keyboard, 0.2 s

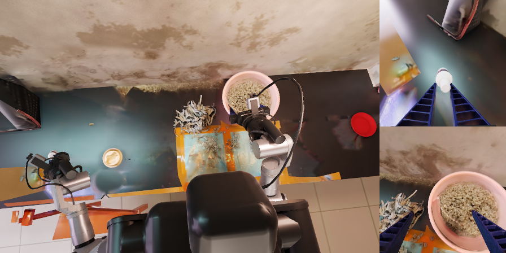R 234 906 322, -19 59 78, 97 -1 24, 103. L -627 992 99, -70 58 42, 51 0 86, 25. Camera 1121, 0 97 24, 100 0 0

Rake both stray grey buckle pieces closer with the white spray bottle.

L> a34 r1 s41 q6 x25
